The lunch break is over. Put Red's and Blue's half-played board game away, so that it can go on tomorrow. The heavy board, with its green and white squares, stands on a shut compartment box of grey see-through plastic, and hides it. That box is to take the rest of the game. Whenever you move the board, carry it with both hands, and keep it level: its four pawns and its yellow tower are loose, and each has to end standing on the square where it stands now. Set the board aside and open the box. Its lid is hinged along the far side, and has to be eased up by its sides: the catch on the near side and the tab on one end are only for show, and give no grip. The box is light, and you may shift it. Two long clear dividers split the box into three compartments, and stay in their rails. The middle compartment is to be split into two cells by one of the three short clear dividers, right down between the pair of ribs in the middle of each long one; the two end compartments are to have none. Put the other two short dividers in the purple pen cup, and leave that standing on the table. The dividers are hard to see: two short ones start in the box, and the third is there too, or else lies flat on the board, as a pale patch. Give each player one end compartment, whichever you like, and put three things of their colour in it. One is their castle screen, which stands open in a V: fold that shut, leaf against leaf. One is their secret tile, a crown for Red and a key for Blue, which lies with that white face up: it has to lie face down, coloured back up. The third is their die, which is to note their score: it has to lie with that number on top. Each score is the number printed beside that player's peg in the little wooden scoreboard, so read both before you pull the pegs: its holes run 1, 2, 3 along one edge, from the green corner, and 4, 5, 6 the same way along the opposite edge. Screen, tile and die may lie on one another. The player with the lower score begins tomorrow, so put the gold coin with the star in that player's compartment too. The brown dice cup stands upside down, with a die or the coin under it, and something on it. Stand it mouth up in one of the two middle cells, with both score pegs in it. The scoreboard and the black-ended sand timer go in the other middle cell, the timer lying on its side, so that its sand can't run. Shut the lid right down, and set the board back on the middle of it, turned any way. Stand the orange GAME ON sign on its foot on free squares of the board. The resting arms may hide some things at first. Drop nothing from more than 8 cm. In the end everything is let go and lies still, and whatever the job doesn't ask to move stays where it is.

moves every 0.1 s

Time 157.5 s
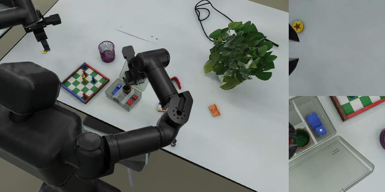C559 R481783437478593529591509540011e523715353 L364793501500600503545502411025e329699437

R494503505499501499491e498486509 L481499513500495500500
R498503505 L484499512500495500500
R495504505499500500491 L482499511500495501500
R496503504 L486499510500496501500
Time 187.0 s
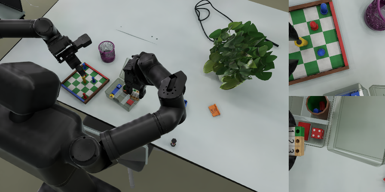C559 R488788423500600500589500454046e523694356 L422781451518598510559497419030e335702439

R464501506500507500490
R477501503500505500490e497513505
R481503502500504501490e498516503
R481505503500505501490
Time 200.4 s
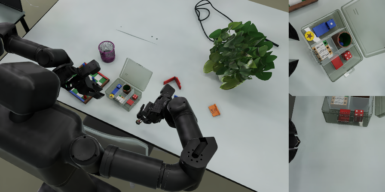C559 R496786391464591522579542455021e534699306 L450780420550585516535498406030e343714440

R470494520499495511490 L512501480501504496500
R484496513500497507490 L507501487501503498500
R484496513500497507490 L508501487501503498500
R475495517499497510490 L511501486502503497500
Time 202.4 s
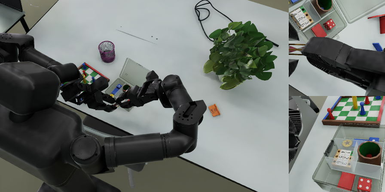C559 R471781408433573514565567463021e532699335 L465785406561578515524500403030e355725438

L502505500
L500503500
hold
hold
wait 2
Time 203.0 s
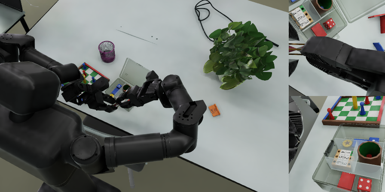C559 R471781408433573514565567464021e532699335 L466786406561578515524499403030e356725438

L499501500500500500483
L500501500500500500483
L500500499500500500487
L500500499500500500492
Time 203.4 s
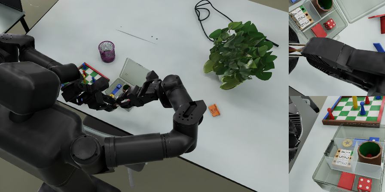C559 R471781408433573514565567464021e532699335 L465786407561578515524500403021e356725438

L500500499500500500492
L500500499500500500492
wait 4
R500500500500500500514
R500500500500500500512
R500500500500500500509
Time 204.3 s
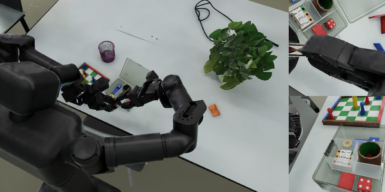C559 R471781408432573514565567464030e532699335 L465786406561578515524500403021e356725438

hold
hold
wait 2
R509491498 L495500500
R517482496 L490499500
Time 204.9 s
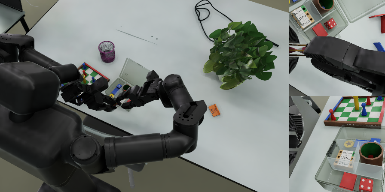C559 R472778407432572513564567464031e533699334 L464786406561578515524499403021e355725438

R530489500501500494500 L493501505498496504490
R536500502501500490500 L499502509496493507490
R536503502500500490500 L505500512496492506490
R537504501500500489500 L505500514496491507490
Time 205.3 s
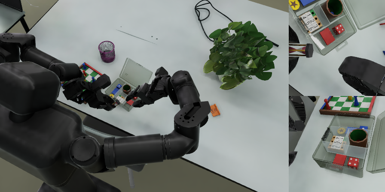C559 R486777408441580513573559465031e533696332 L463787408552584515533496406021e358724438

R538504501501500488500 L504501513496491508490
R536503501501500489500 L505500514496491507490
R537504501500501490500 L505500513496491506490
R538504501500500489500 L505500513496490507490
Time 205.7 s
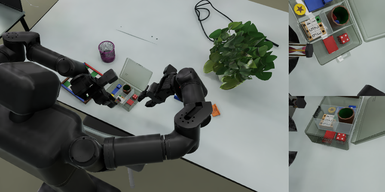C559 R501779408455588514581547465031e533694332 L464788412541590515545494411021e364723438

R536504501500500489500 L504500512496491507490
R535503501500500490500 L504500513496491507490
R537503501501500489500 L504500513496490507490
R535503502501500489500 L505500513496491507490
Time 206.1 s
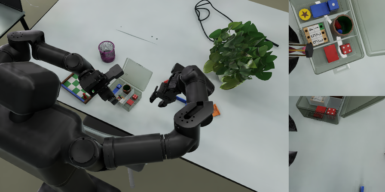C559 R515781409469594515588534466031e533692332 L465789415529595512557494418021e370721438

R535502502501500490500e499492502 L504501512495491507490
R537503501500500489500e499492503 L504500513496491507490e516483501
R537503501500500489500 L504500513496491507490e517480501
R536503501500500490500 L504500515497491508490
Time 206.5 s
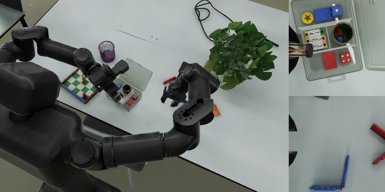C559 R530782409484598515592521466031e532690333 L466789419517598508567494426021e376716438

R535503501501501490500 L503501514496490508490
R532502502501500490500 L503501511496491506490
R521501500500500494500 L502500509498495504490e510486500
R516500501500500495500 L502500507499496503490e510484500
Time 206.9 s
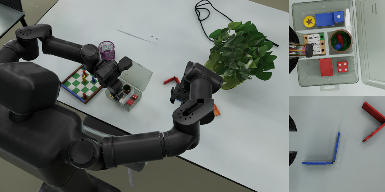C559 R541783410495599516594510466031e532690334 L467790421508600504574496433021e381714437

R518501501500500495500 L502499509499495504490
R517501501500500495500 L501500508498495504490
R514502500500500496500 L501500507499497503490
R511502500500500497500 L501500506499497502490
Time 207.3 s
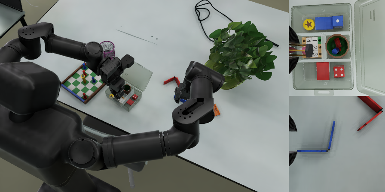C559 R547783410501599516594505467031e532690334 L467790423503600502578498437021e384712436

R509502499500501497500 L501500504
R508502499 L501500504500498501490
R507502498500500498500 L501500503499498502490e505495499
R508502498 L501500503e505495499
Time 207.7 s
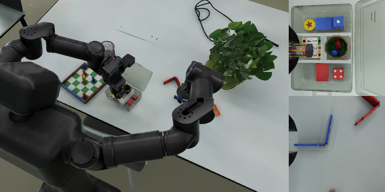C559 R550784411504599517594502467031e532690334 L468790424501600500579499439021e386711436

R507502498500500498500 L501499505500498501490
R506502498 L500499504
R504502498 L500499503
R502501498 L500499502
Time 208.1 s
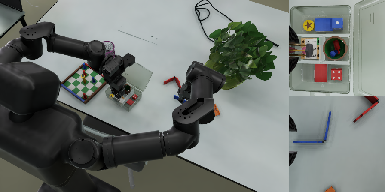C559 R551784411505598517594501467031e532690334 L468790424501600500580499440021e386711435

R501501498 L500499502
R501501499 L500499502
R501501499 L500499502
R501501498 L500500502
R501501498
R501501498
R501501498
R501501498
R501501498
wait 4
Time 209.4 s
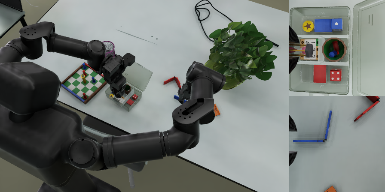C559 R552784410505598517594500466031e532690335 L468790425500600500580500440021e387711435

R501512505500500499490 L500508500
R502522509500500499490 L500514500
R500525508499500500492 L499517499
R501514504 L499510498499499501490
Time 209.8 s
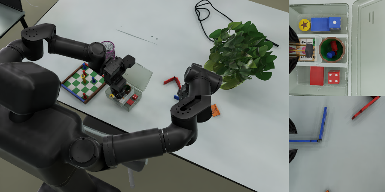C559 R552791413506598516594499466022e531693338 L468794425501600500580500440021e387712435

R500511503 L500508498
R501512503 L500508499
R499513502 L499509499
R500511502 L499507499
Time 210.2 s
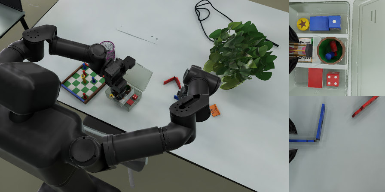C559 R552796414506598516594499466022e531695340 L468797425500600500581500441021e388714434

R500508502 L500506498
R500507501 L500505499
R500507502 L500505499
R500507502 L500505499
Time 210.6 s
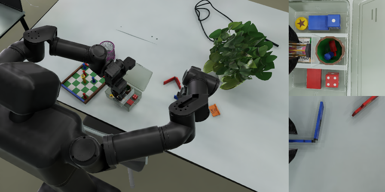C559 R552798414506598516594499466022e530696341 L468798425500600500581500441021e388714434

R500506502 L500505498
R500504501 L500504499
R500502501 L500502499
L499502499
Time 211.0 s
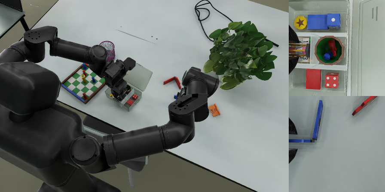C559 R552800414506598516594499466022e530697342 L468799425500600500581500441021e388715434

L499501498
L500501498
hold
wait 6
R500500500500500500479 L500500500500500500514
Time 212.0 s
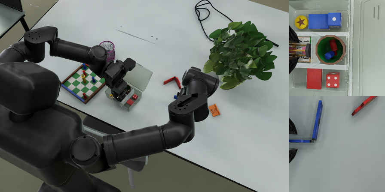C559 R552800415506598516594499466019e530697342 L468800425500600500581500441022e388715434

R500500500500500500479
R500500500500500500486
L500500500500500500495
L500500500500500500491
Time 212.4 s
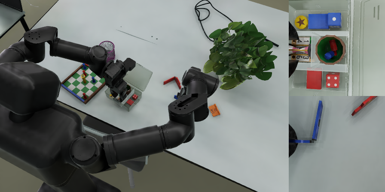C559 R552800415506598516594499466004e530697342 L468800425500600500581500441029e388715434

L500500500500500500493
hold
hold
hold
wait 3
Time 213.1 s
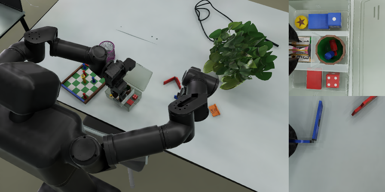C559 R552800415506598516594499466004e530696343 L468800425500600500581500441025e388715434

R495494499495500500497 L500492500
R491488498489499499497 L500483500
R489484500487499498497 L500477501
R491483501488500497497 L500477501
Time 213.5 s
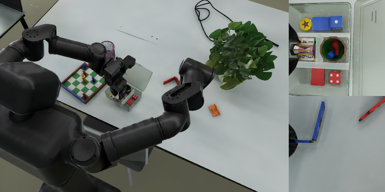C559 R548795414507600501594493468004e527695351 L468794425500600499581500441025e386713435

R489490496493500498497 L487483507501502499500
R485496491 L475489514502503498500
R485500487 L472493517502502498500
R489504493 L472492514501503498500
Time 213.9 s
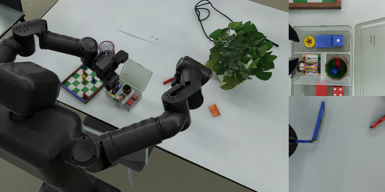C559 R543794410509600497594491468004e527694350 L459790430502600501579499438025e377710439

R494507497 L469491514501504498500
R496508498 L472492515501503499500
R498505498 L473492514501503499500
R499502499 L470491515502503498500
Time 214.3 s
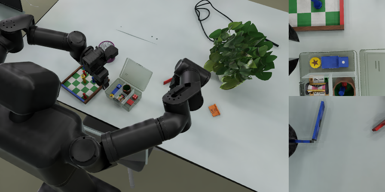C559 R542796410509600498594491468004e527694349 L447787436504600503576499435025e365707442

R499501499 L472492515502503498500
R499501499 L473492514501503498500e471486502
R499501499 L472492514501503498500e471486501
R499501498 L472492516502502499500
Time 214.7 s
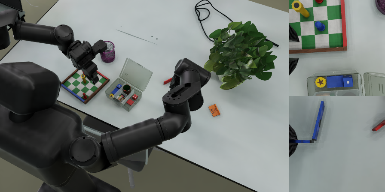C559 R542796410509600498594491468004e527694349 L435784442506600504573498432025e353703442

R499501499 L483495508
L487496506501501499500
L486496506501502499500
L486496507
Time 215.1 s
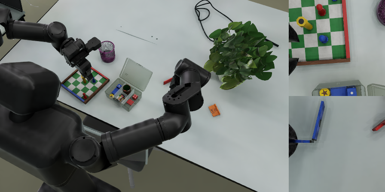C559 R542796410509600498594491468004e527694349 L429783445507600505572498431025e346702442

L490496505500501499500
L492496504
L493497504501501499500
L494497503
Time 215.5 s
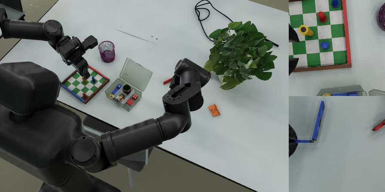C559 R542796410509600498594491468004e527694349 L426782446508600506571498430025e343701441

L495497502
L495497503
L495497503500501500500
L496497502
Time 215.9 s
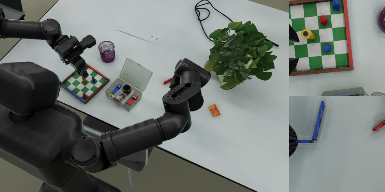C559 R542796410509600497594491468004e527694349 L424782447508600505570498429025e341701441

L499498502
hold
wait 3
R502501508501501497497
R504501516502503494497
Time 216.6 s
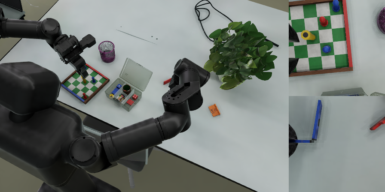C559 R542797412512599498594488467004e527695350 L424781447508599506570498429025e341701441

R503501520503504493497
R503501520504504493497
R500501520505503494497
R497502520505503495497
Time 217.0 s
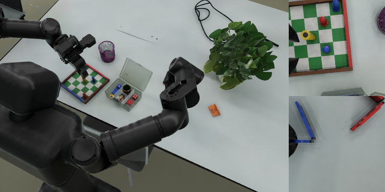C559 R543797420521598503590482461004e525696353 L424781447508599506570498429025e341701441

R494502520506503496497
R491502519507503496497
R488502517507503497497
R486502516507503498497
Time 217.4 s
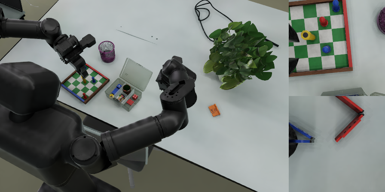C559 R539798429527596512587481455004e525697353 L423781447508599506570498429025e341701441

R484502513507503500497
R484502510506503500497
R490501506504503500497
R491500504
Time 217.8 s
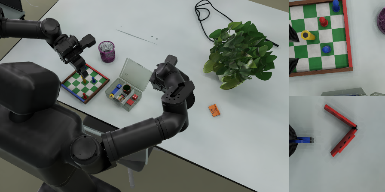C559 R533799433527595518586484451004e526699352 L423781447508599506570498429025e341701441

R493500503
R493499505
R492499505
R494499504
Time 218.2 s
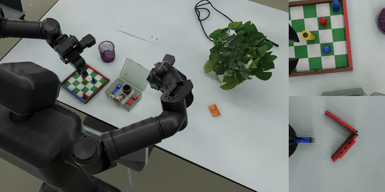C559 R531799434527595517586484451004e525699353 L423781447508599506571498429025e341701441

R495499504
R494499504
R494499504
R496499503
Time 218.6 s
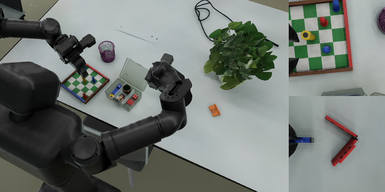C559 R529799435527595517586484451004e525699354 L423781447508599506571498429025e341701441

R498499502
R500498501
R500498501
R500500500
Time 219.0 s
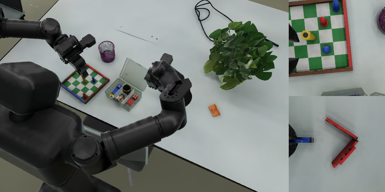C559 R528799435527595517586484451004e525699354 L423781447508599506571498429025e341701441

hold
hold
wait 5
R495479500
R490457501500501501497
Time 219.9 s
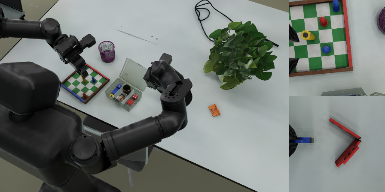C559 R526795433527595516585484450004e525697353 L423781447508599506571498429025e341701441

R485443507501501502497
R482443507501501503497
R479447505501501503497
R479448505501502502497
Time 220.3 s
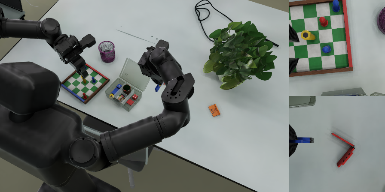C559 R518774434523596515585488448004e526689351 L423781447508599506571498429025e341701441

R474462505501502502497
R471474506502501502497
R474484503
R473489504501501501497
